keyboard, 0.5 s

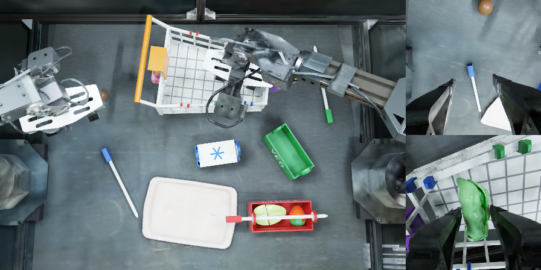R 86 774 237, 1 100 -1, -95 2 30, 34. L -252 711 126, -1 100 2, 94 0 35, 48. Camera 862, 1 99 14, 100 -1 0

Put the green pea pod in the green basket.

R> r2 x10
